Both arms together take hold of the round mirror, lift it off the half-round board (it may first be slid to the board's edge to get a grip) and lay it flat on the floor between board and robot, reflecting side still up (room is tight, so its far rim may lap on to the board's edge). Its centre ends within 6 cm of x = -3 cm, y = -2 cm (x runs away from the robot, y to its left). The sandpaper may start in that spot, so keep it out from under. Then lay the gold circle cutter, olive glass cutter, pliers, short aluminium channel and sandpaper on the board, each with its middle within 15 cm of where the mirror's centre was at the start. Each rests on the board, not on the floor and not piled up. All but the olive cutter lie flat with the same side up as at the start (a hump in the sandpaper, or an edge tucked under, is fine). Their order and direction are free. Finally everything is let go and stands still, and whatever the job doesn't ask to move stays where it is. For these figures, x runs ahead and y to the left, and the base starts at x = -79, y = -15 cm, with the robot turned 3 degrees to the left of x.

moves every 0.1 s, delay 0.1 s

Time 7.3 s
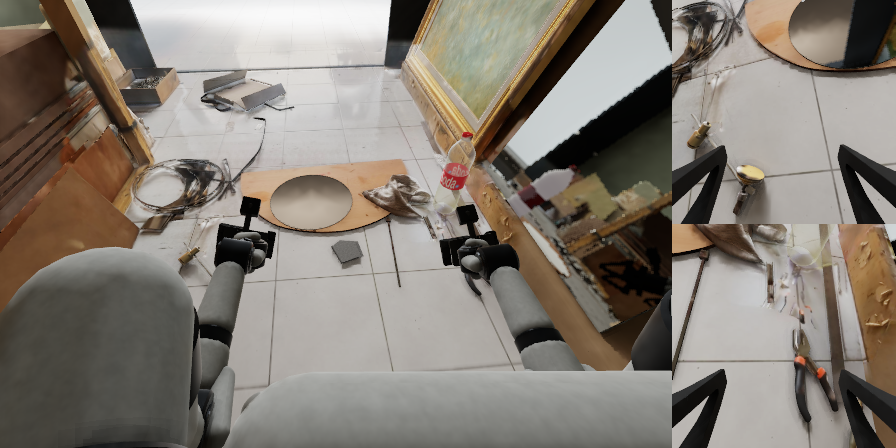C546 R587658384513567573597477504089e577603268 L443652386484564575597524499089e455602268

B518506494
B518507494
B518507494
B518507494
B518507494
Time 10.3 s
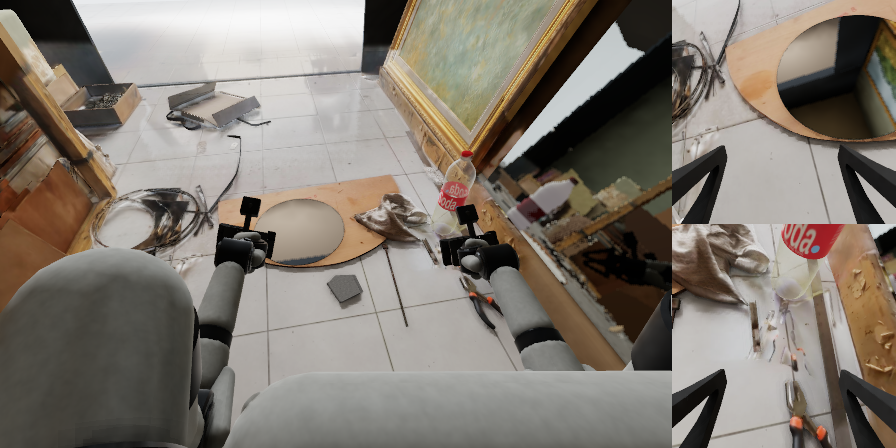C546 R587661384513567573597477504089e577606268 L443655386484564575597524499089e456605267

B518507495
B518507494
B518507494
B518507494
B518507494
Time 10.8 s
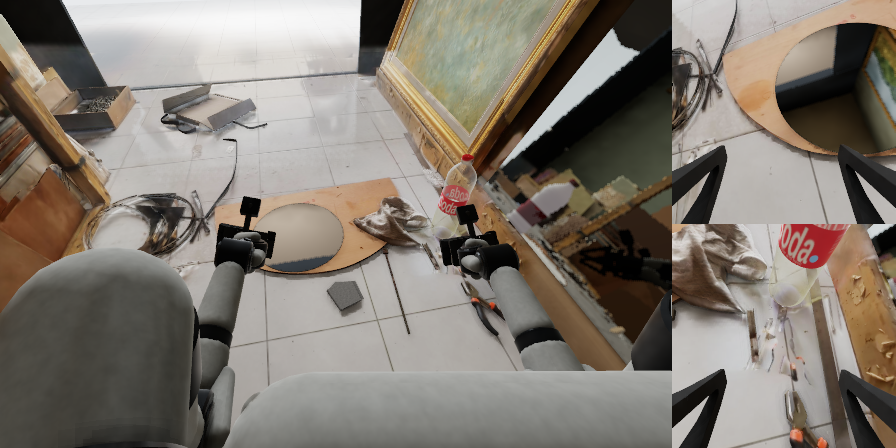C546 R584661386513567573597477504089e574606269 L440655388485564575597524499089e453605270

B517507494
B517507494
B517507494
B518507494
B518507494
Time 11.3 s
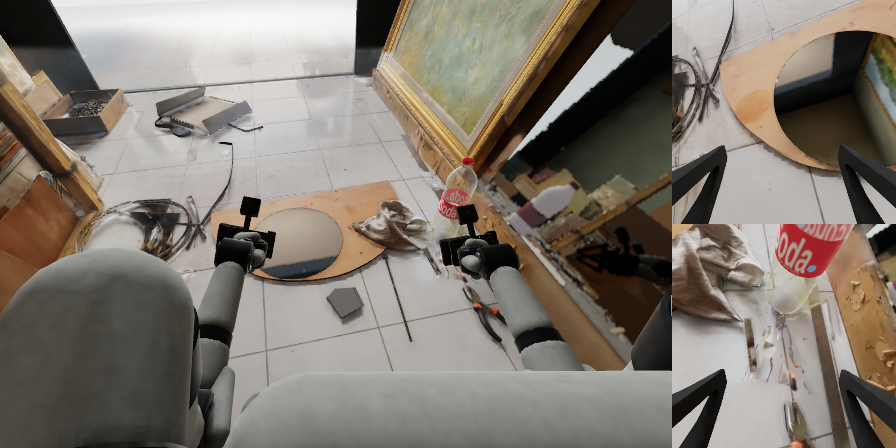C546 R588656388513567573597477504089e579601271 L445650390485564575597524499089e457601271

B518507494
B518507494
B513505496
B508504497
hold
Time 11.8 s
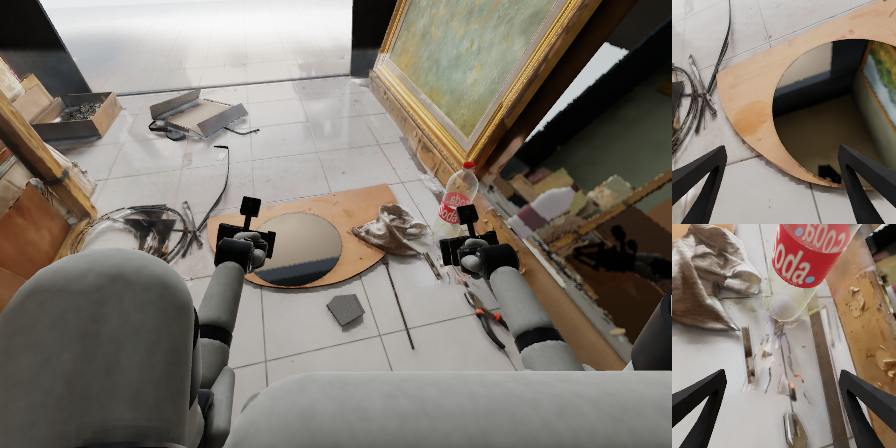C545 R585655387513567573597477504089e575599270 L441649389484564575597524499089e453599270

hold
hold
hold
L516512497495502498500e505500504
L557541488484506493500e517499514
L611568471470513489500e532496526
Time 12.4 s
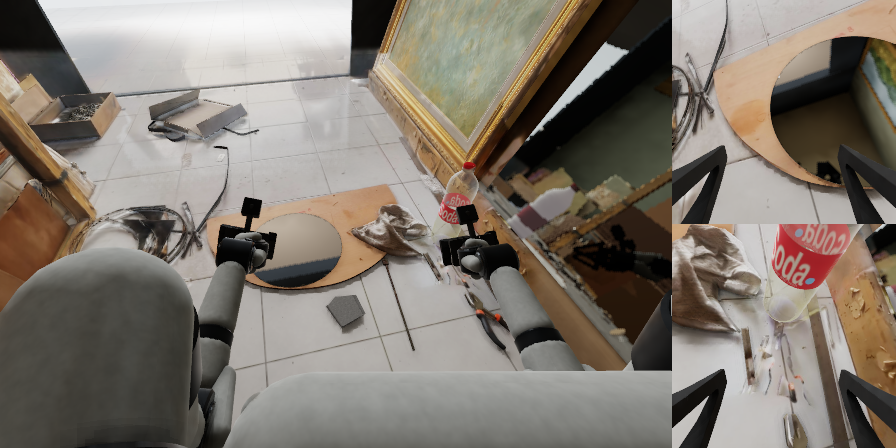C545 R584655387513567573597477504089e575599270 L444652387486568572597523497089e455598272

L646570453462520489500e544492533
L593534470477514494500e529493522
L577514470481513498500e527490521
L569512460478515503500e527486523
L571510459481516502500e527488518
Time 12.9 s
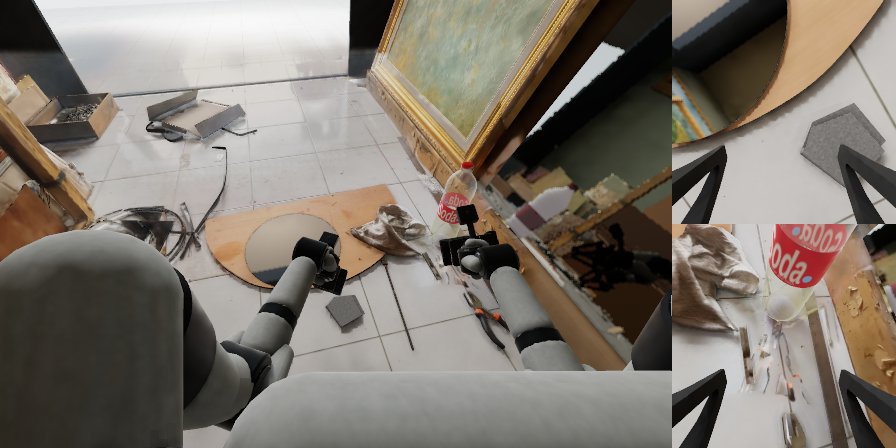C545 R584655387513567573597477504089e575599270 L494677368508595531594504465089e469596282

L534500484493507499500e513495507
L499497503
L494499503
L496500500
L498500500
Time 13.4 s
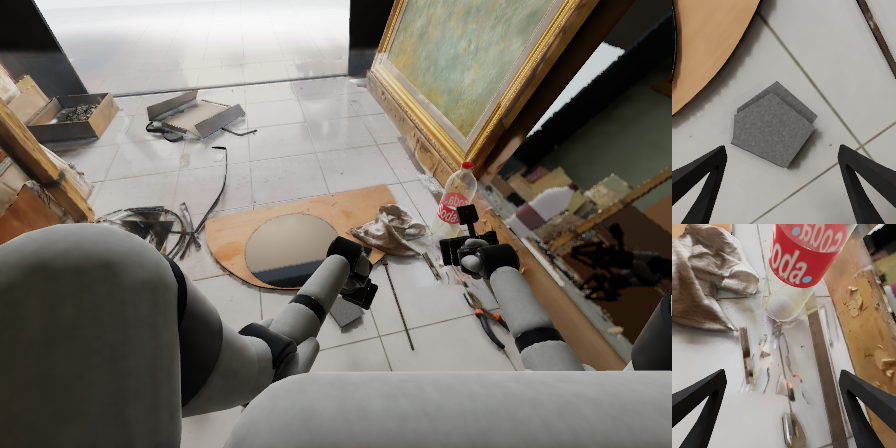C545 R585655386513567573597477504089e575599270 L509678360511598519590499455089e475593286

hold
hold
hold
L500506501500500500483
L502512502500500500483
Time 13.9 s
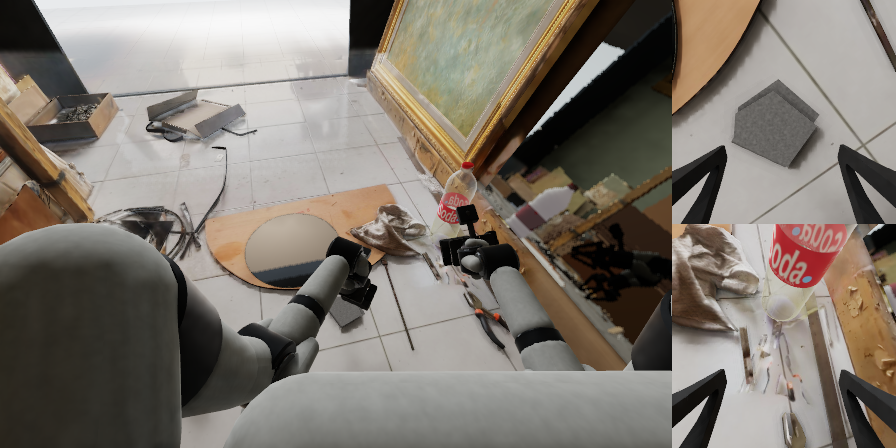C545 R585655386513567573597477504089e575599270 L508679360510598519590499455085e475593286

L504516502500500500473
L508514503500500500484
L508512505501500500474
L509512505501500499485
L508512503500501499479
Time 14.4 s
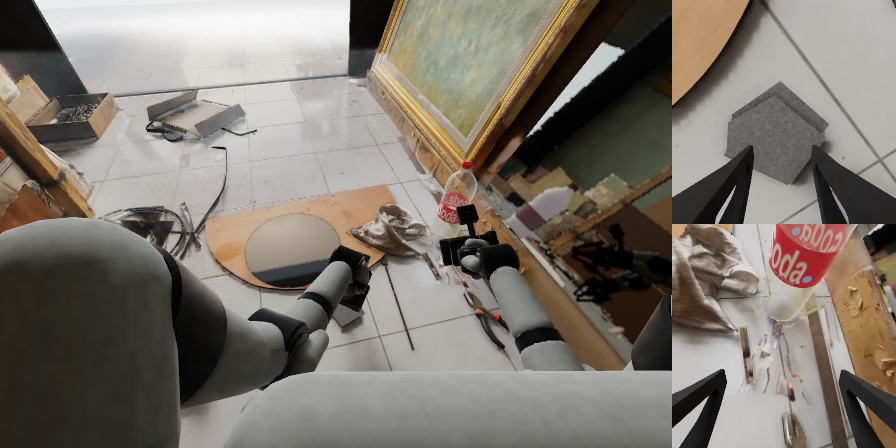C545 R585655386513567573597477504089e575599270 L508687360509598518590500456041e480590291

L508511503500501499488
L508505504500501499493
L510502503
L510503503
L509506500
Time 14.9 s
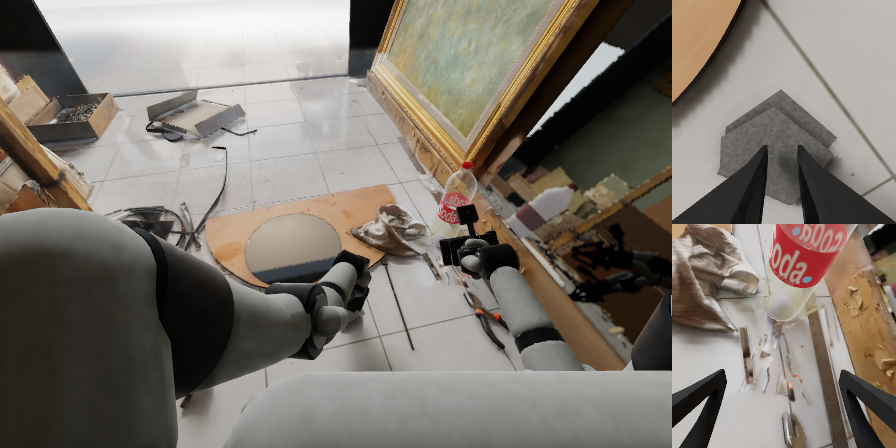C545 R585655386513567573597477504089e575599270 L508691362508598519590501456023e487584297

L511510494
L508510498e509509496
L506509500
L506508498
R501502499 L504507496
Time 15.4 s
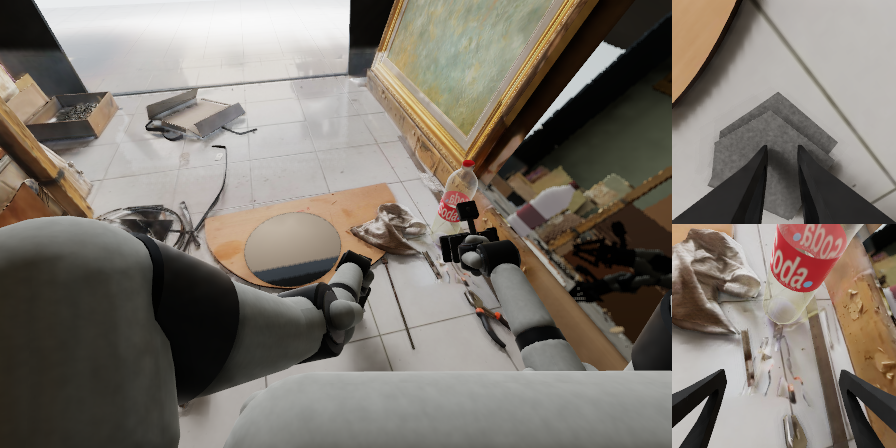C546 R582657385512567574597478505089e574604267 L507697359509598519590500456023e489589292

L504506495
L504505495
L504505495
L504505495
L504505496
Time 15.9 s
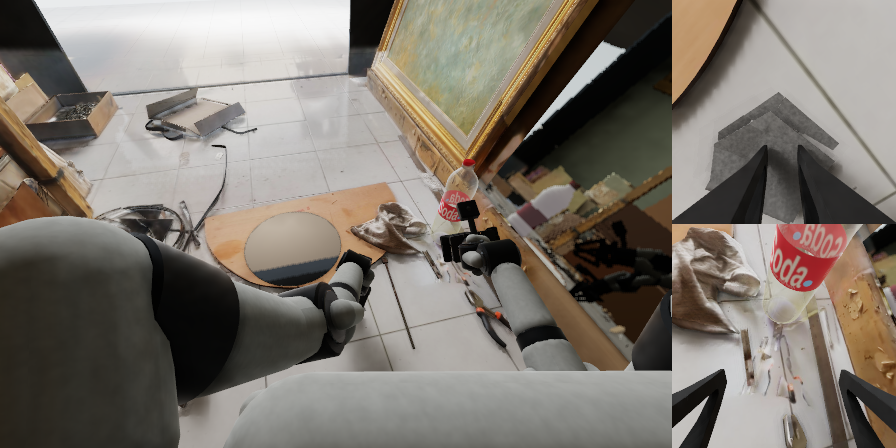C546 R582657384512567573597477505089e574604267 L507697360509598519590500456023e489589292

L503505496
L504505495
L504504496
L503505496
L503505496
L503505495
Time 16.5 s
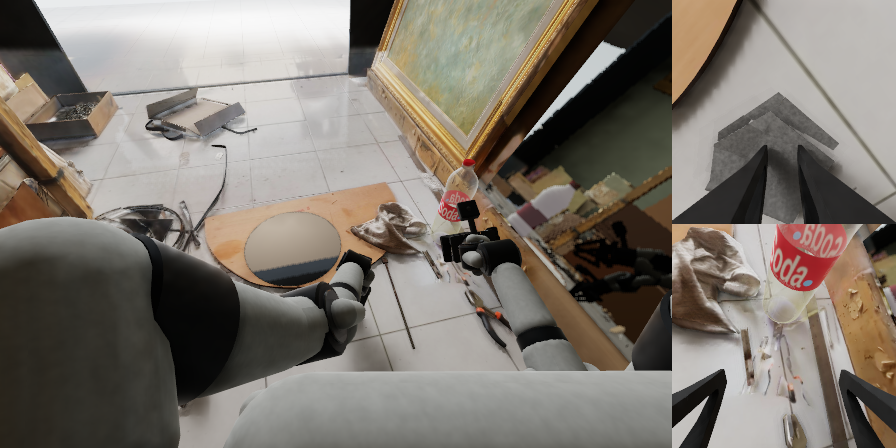C546 R582657384512567573597478505089e574604267 L507697360509598519590500456023e490589292

L504505495
L504504496
L503504496
L496504495
L489503494
L477502493
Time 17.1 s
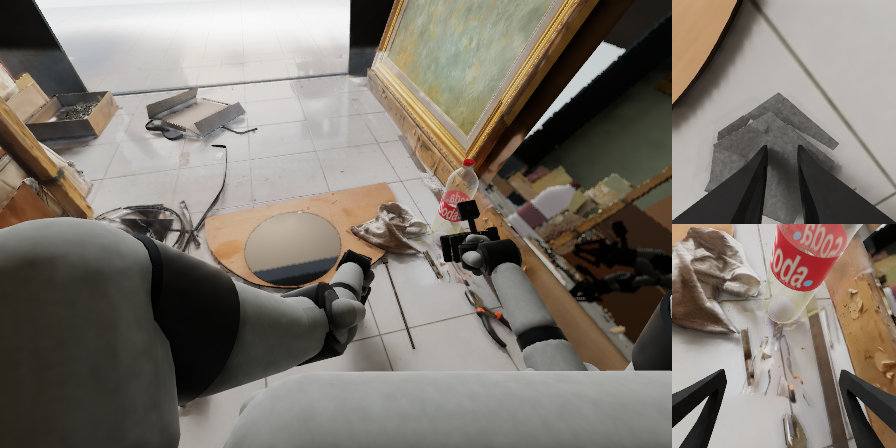C546 R582657384512567573597478505089e574604267 L508697360509598519590500456023e490589292

L466502492
R499497501 L458503491
R499498501e499499501 L456503491e462527473
Re501503500 L455502491e459534468
R500504501 L456507487e463528473
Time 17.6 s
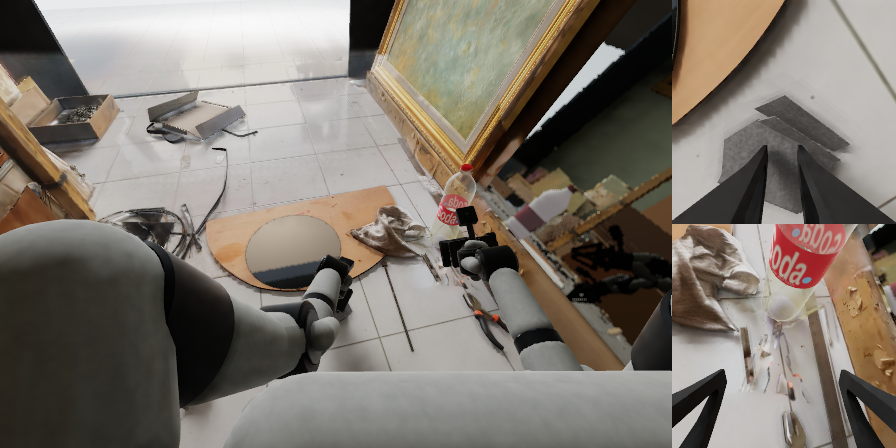C546 R585661382513567573597478503089e575605266 L497700359511597520589499455023e483594288

R500506499 L458510485
R499502501 L462506492
L463503494
L464503494
L465503494
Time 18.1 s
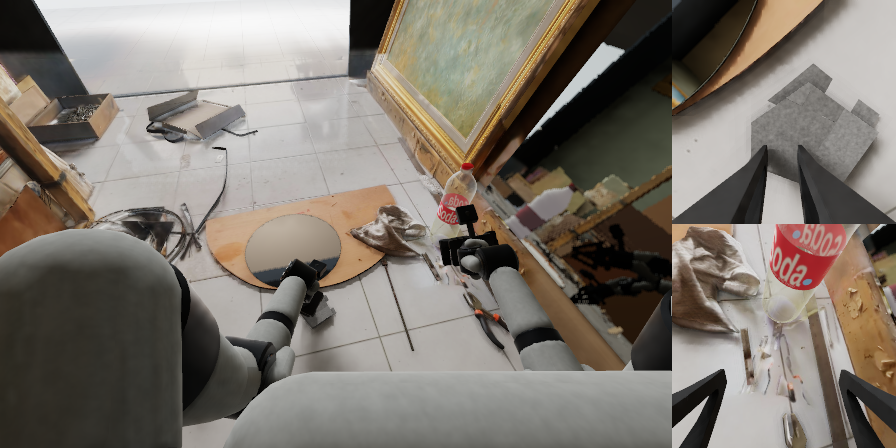C545 R584655387512567573597478504089e575599270 L479695360510598519590499455023e470595284

L465503495
L464503495
L463503495
L461503495
L461503495
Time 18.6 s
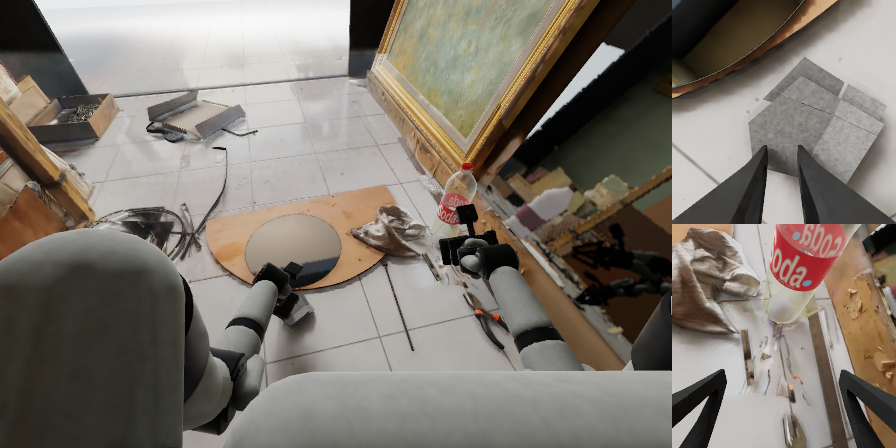C545 R584654387512567573597478504089e575599270 L462695358511598519589499455024e460595281

L459503495
L460503494
L460503494
L461503494
L460503494
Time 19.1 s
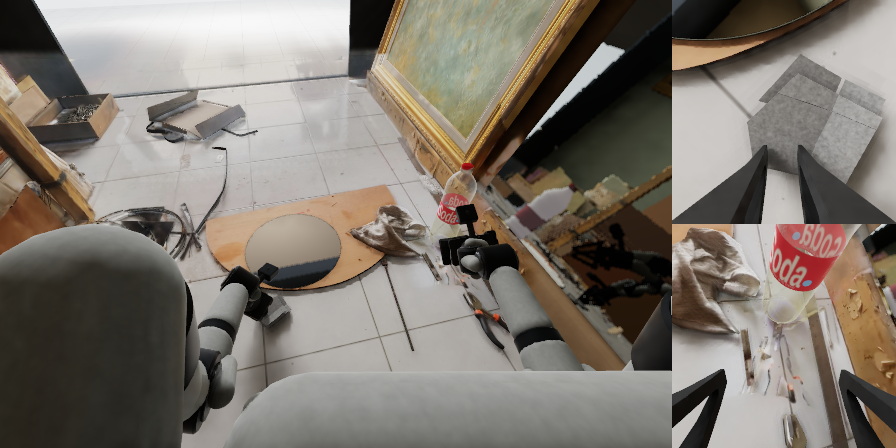C545 R584654387512567573597478504089e575599270 L445695357511597519589499454024e453593281

L461503493
L460503493
L459503492
L459503492
L462503492
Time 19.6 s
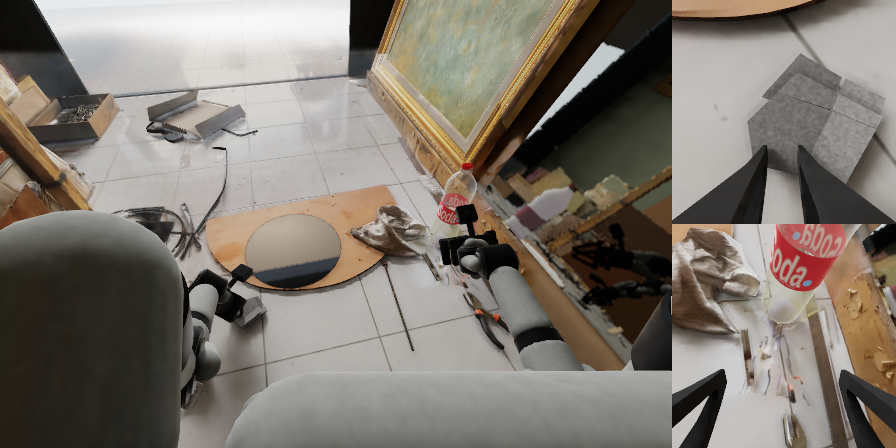C545 R584654387512567573597478504089e575600270 L426695356511597520589500455024e449588285

L473503495
R501503498 L476503500
R501502499 L472503500
R501503499 L475503497
R501502498 L478487509504499503500
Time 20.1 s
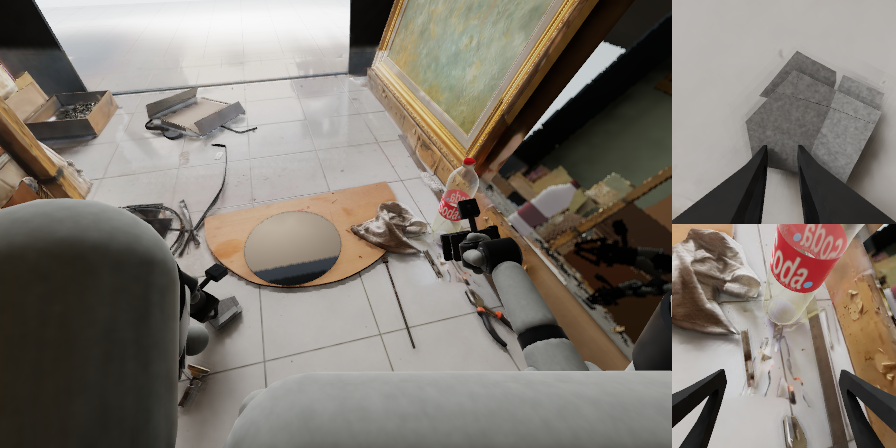C546 R582656385512567574597478505089e574604267 L410696350510598518589499455024e443588283

L494485494500499501500
R500497499 L497474483e447488459
R500498500 L494469474e448477463
L484461477498499503500
L483471493501500504500
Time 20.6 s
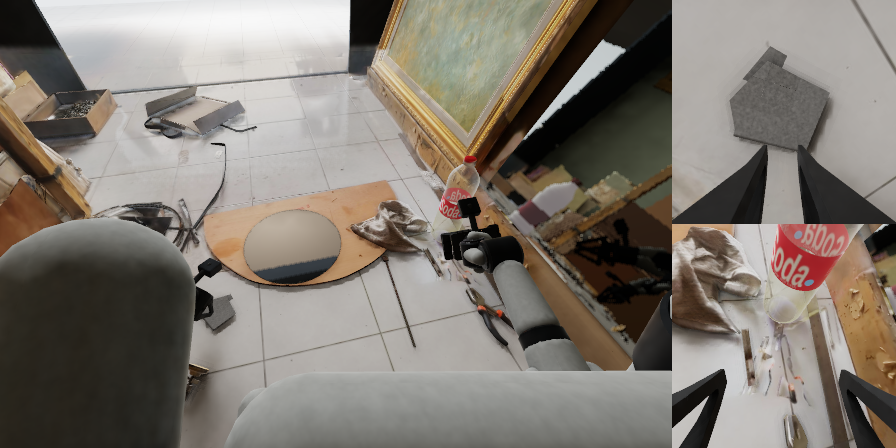C546 R587653384512567573597478504089e579603267 L416681346513598518589497455024e431583271

L493491498
L499505495
L501505497
L501503499
hold
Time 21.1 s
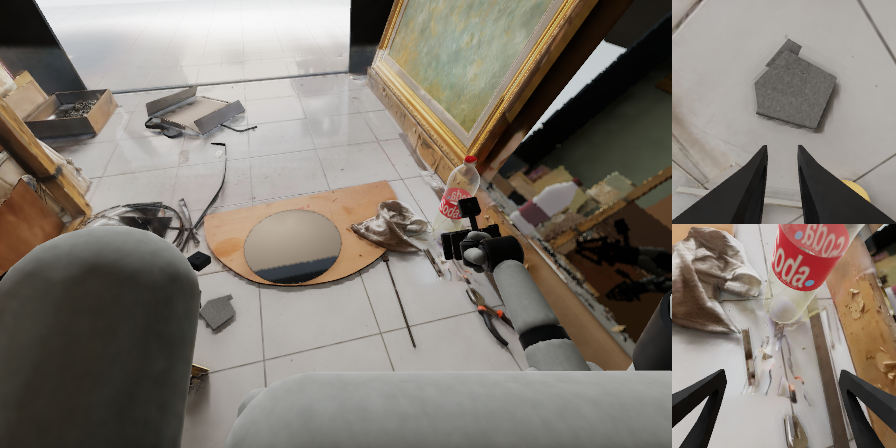C546 R587653384512567573597478504089e579603267 L413675346510598519589499455024e426579266

hold
hold
B505502500
B509505500
B514507501
B516508501
